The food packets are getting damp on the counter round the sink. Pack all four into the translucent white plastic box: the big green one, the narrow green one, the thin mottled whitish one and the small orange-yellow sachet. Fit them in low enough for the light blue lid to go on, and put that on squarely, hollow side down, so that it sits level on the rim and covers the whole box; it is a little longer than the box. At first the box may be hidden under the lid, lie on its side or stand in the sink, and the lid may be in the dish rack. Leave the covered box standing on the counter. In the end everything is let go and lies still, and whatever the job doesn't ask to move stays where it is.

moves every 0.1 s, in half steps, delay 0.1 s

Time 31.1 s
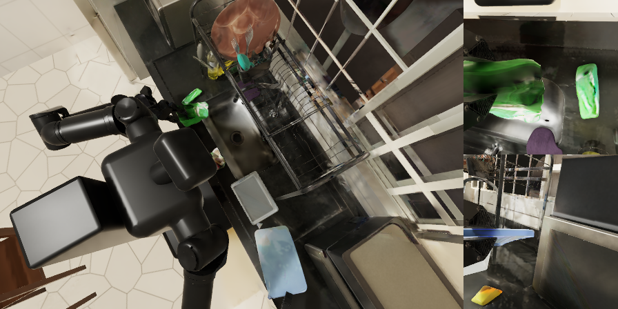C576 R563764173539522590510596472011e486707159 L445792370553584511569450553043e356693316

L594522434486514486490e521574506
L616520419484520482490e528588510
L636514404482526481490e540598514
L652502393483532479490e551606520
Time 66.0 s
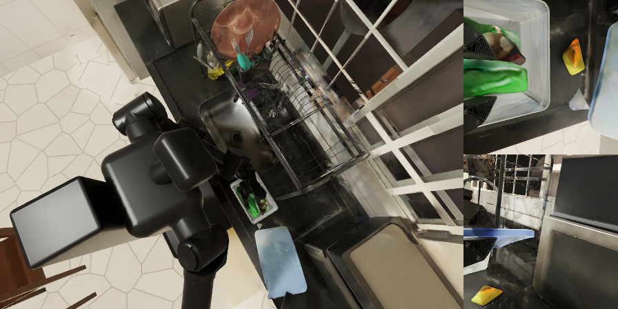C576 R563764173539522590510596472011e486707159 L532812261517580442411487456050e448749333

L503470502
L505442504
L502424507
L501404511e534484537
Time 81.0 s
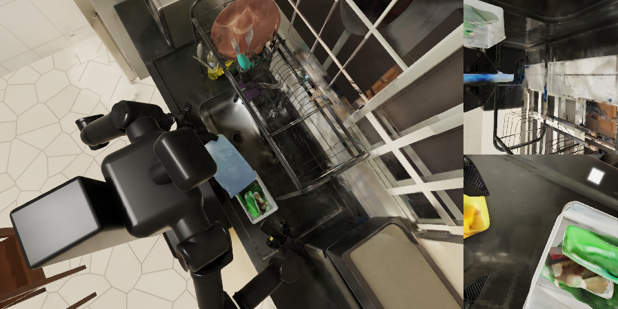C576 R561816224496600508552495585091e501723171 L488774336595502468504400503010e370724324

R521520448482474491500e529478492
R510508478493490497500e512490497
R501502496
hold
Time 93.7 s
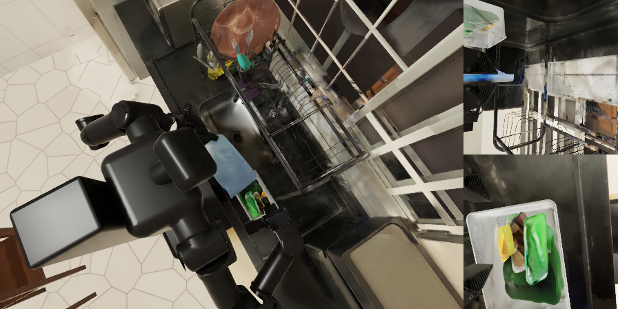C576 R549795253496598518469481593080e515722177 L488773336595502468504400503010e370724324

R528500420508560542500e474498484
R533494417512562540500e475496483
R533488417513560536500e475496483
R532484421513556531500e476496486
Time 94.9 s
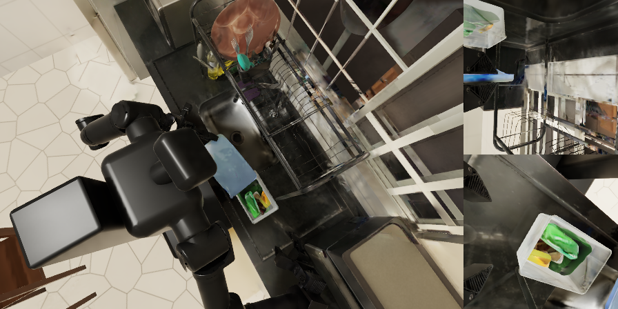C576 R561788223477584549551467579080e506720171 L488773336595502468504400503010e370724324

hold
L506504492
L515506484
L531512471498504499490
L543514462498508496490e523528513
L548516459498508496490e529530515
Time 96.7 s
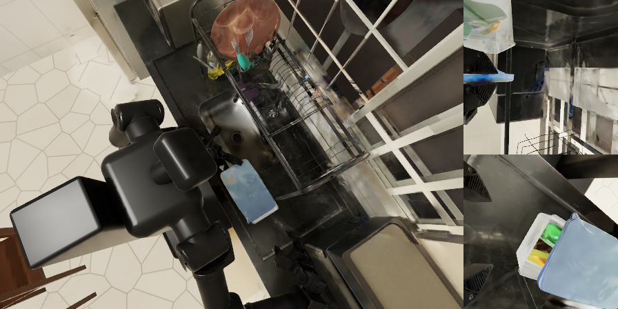C576 R561788223477584549551467579080e506720171 L520789309590496456499400507010e394743326

L514512486
L513510490
L515508491501502498490
L516508487
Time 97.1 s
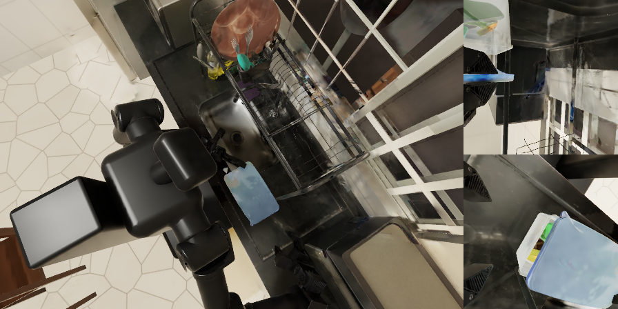C576 R561788223477584549551467579080e506720171 L523791306589495454498400508010e398745329

L515506491e513504518
L512508492e512504520
L509510489500504500490
L510508490
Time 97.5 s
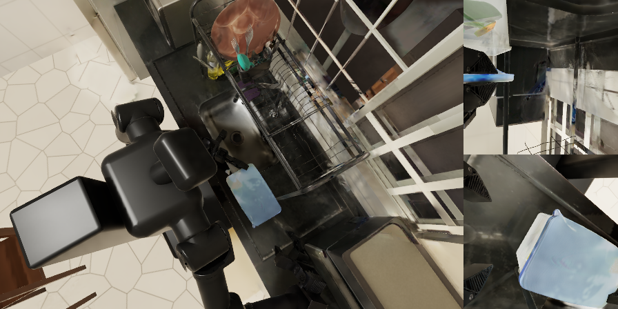C576 R561788223477584549551467579080e506720171 L525793304589495454498400508010e400746331

L509506495
L504502495
hold
hold
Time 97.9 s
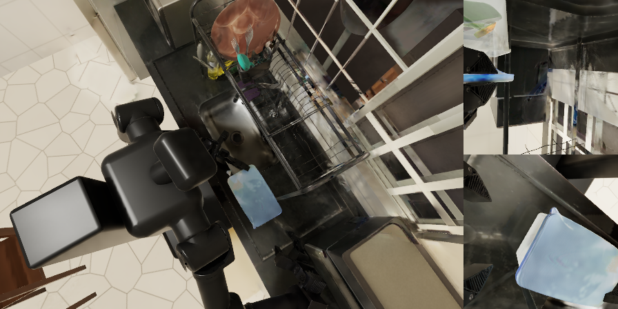C576 R561788223477584549551467579080e506720171 L526793304588494453498400508010e402747331

hold
L500508497
L500516497
L500526500
L502528501
L503528500e521506519
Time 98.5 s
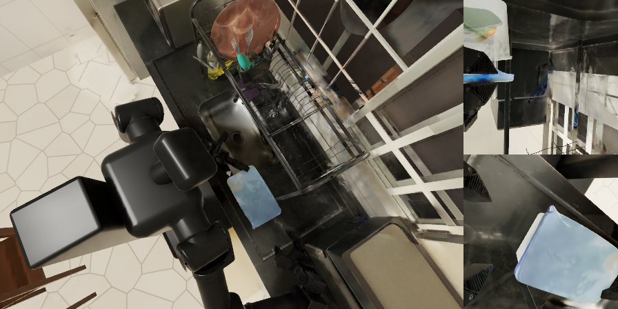C576 R561788223477584549551467579080e506720171 L526798303588494453498400508010e404747332

L503524500e519504521
L503518502
L508512506
L505510507
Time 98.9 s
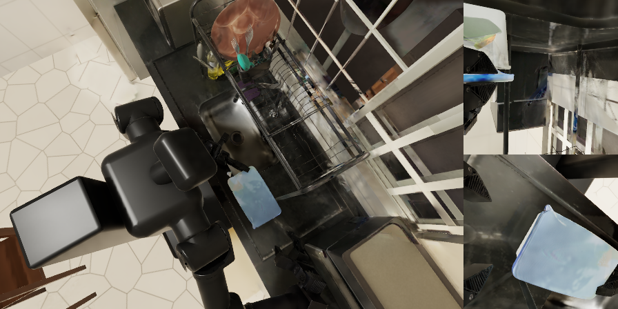C576 R561788223477584549551467579080e506720171 L527800303588494453497400508010e407748334

L503510502
L500516503
L500518503e514502514
L499516502502502501524e510502513
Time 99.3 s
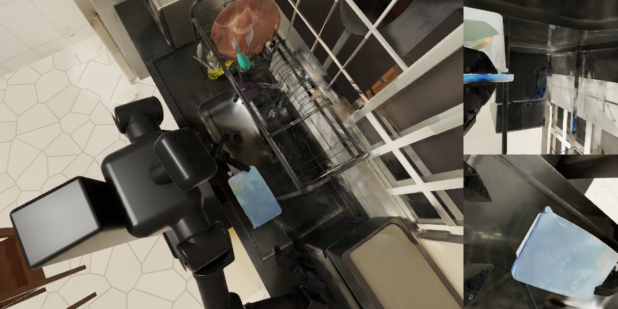C576 R561788223477584549551467579080e506720171 L528802303588493454497400509011e408748334

L498510503503502500524
L498506503500500500521
L500504503500500500509
hold
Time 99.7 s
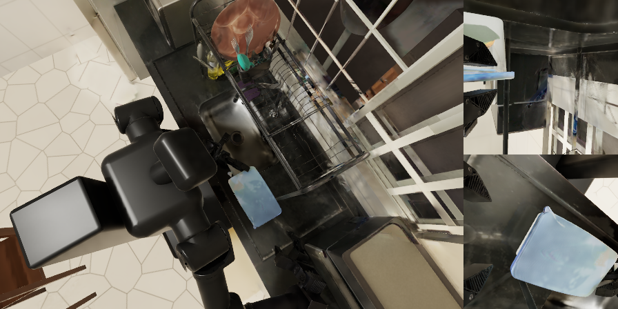C576 R561788223477584549551467579080e506720171 L527803304588493453497400509033e409749335

hold
hold
hold
L491502505
L481500511
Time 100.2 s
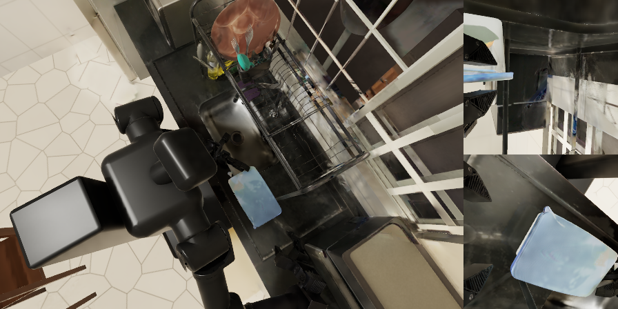C576 R561788223477584549551467579080e506720171 L527803304588493453497400508034e408748336

L464500520
L453500524
L447486524500500503505
L447468524500500503505
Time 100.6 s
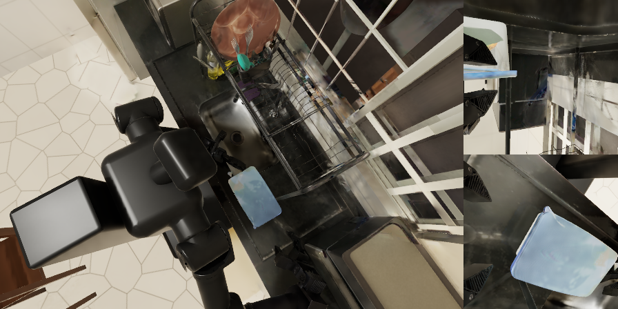C576 R561788223477584549551467579080e506720171 L520802308588494453497400508034e402746339

L446438523500500500515
L446420523500500500513
L463448511500500500510
L479486501
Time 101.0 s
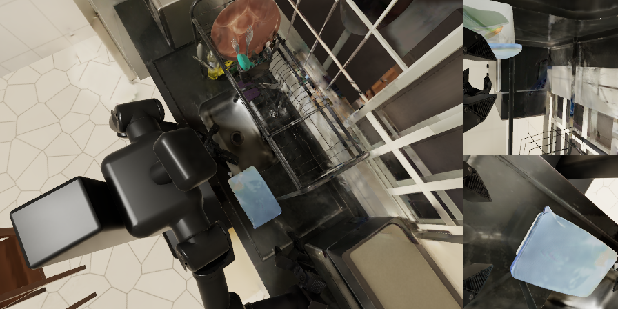C576 R561788223477584549551467579080e506720171 L512789313588493453496400508048e392740342

L494500498
hold
hold
hold
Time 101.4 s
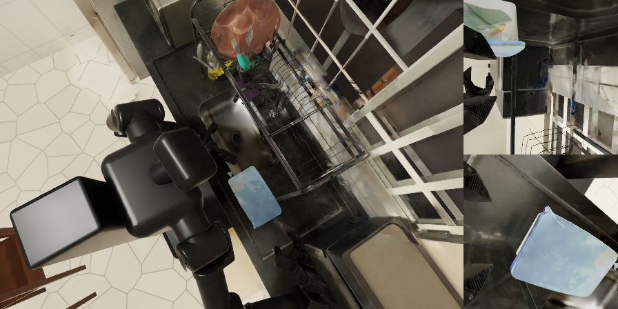C576 R561788223477584549551467579080e506720171 L511790313588494453497400508049e390739342

hold
hold
hold
hold
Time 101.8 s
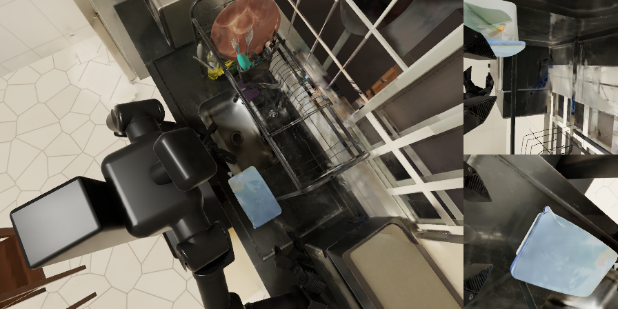C576 R561788223477584549551467579080e506720171 L511789313588494453497400508049e390739342

hold
hold
hold
hold
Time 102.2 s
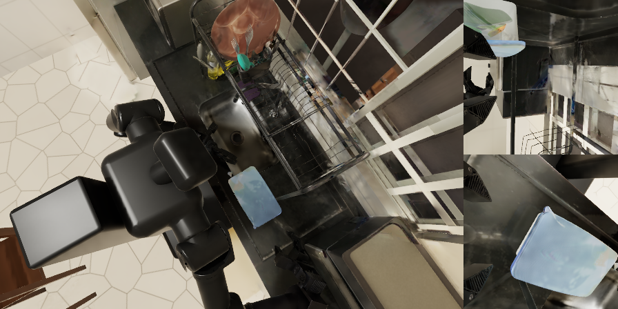C576 R561788223477584549551467579080e506720171 L511789313588494453497400508049e390739342

hold
hold
hold
hold
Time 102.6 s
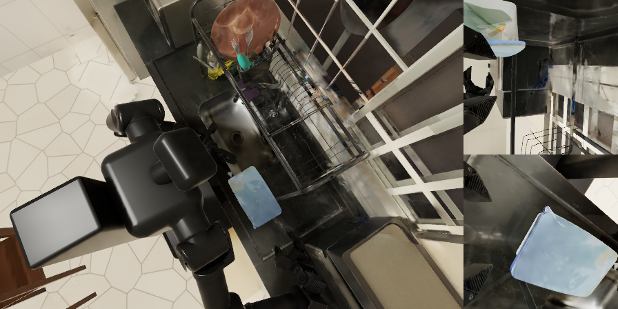C576 R561788223477584549551467579080e506720171 L511789313588494453497400508049e390739342

done
